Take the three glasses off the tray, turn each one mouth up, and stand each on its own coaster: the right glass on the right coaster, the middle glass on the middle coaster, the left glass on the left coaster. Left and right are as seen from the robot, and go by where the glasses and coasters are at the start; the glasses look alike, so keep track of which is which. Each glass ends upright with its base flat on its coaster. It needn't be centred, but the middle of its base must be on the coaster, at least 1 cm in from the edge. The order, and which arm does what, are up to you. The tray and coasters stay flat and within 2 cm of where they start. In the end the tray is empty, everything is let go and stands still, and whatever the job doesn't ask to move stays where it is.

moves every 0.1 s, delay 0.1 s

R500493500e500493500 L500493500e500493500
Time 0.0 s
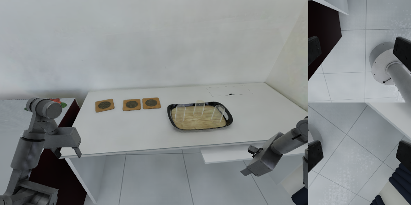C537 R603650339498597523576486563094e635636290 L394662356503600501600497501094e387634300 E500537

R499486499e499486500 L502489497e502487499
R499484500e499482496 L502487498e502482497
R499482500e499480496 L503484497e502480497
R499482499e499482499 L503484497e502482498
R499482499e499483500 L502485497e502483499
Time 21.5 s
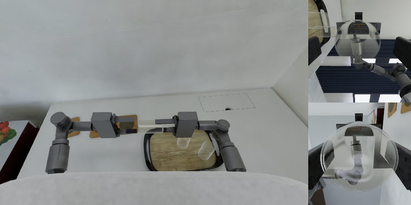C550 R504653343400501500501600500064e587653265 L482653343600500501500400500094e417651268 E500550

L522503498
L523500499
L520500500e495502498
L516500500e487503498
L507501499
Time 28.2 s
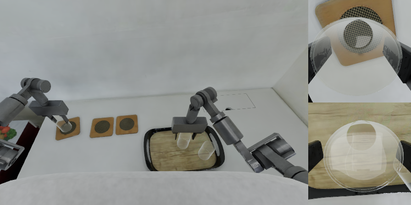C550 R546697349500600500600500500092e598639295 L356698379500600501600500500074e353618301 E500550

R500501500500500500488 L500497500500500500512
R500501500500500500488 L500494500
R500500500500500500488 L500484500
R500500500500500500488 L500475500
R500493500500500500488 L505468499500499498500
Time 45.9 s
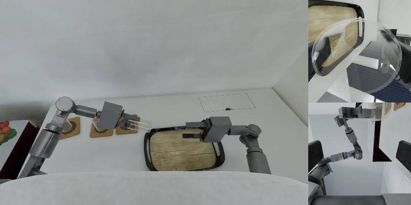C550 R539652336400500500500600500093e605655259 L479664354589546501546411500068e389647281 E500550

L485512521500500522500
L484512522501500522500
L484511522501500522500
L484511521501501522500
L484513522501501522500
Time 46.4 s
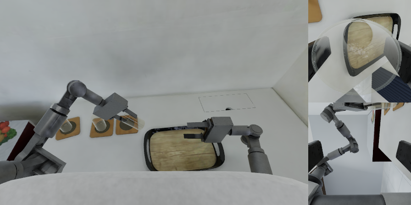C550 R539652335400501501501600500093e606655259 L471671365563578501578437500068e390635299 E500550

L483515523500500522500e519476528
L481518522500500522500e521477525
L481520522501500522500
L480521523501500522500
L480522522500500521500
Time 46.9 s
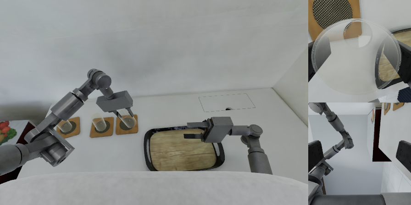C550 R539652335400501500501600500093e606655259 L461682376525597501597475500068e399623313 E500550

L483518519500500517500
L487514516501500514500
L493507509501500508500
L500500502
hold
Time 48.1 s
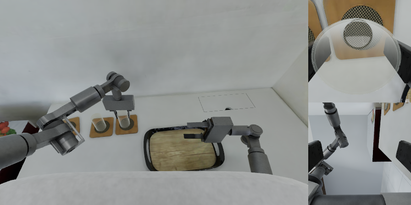C550 R539652335400501500501600500093e606655259 L454696384501600500600499501068e411613320 E500550

L500506500
L500503500
Le496497502
Le496497502
hold
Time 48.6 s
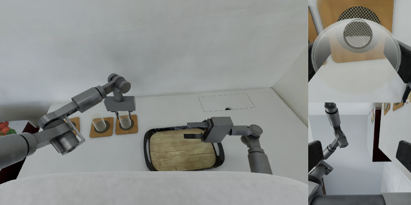C550 R539652335400501501501600500093e606655259 L455698385502600500600498500068e412612320 E500550

hold
hold
L500499500500501500526
L500499500500501500526
L500497500500500500510
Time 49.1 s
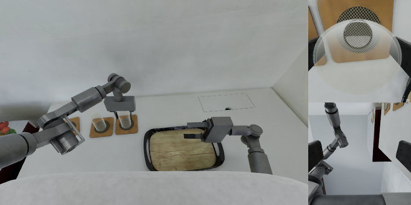C550 R539652335400501500501600500093e606655259 L455698385501600500600499500089e412612320 E500550

L500495500
L500486500
L500478500
L498470498
L498464496e485491506
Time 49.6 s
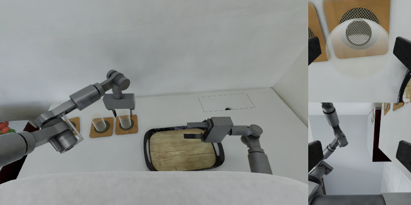C550 R539652335400501501501600500093e606655259 L454691385501600500600499500094e409611321 E500550

L494465490e480496504
L491467484
L487472478
L486476473
L487481476
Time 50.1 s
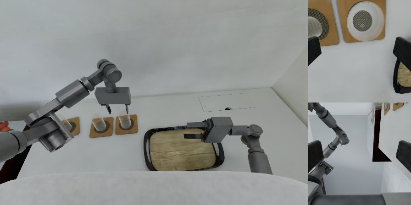C550 R539652335400501500501600500093e606655259 L450673377501600501600499500094e400611321 E500550

L489485481
L495492490
L498499497
hold
hold
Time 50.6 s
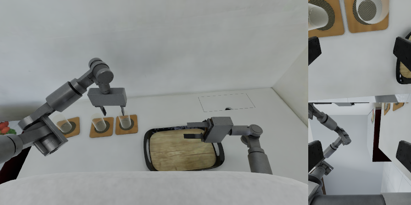C550 R539652335400501500501600500093e606655259 L447667370501600501600499499094e395614319 E500550

hold
hold
hold
hold
hold
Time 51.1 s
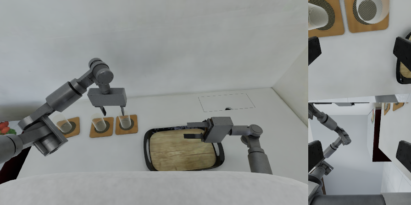C550 R539652335400501500501600500093e606655259 L447667370501600501600499499094e395614319 E500550

hold
hold
hold
hold
hold
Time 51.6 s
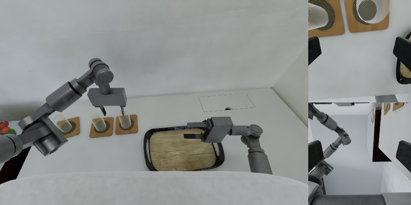C550 R539652335400501500501600500093e606655259 L447667370501600501600499499094e395614319 E500550

hold
hold
hold
hold
hold
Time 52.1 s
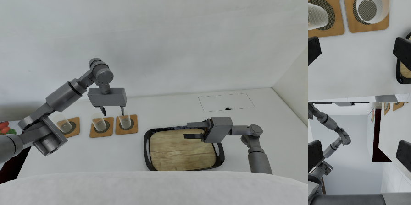C550 R539652335400501500501600500093e606655259 L447667370501600501600499499094e395614319 E500550

done
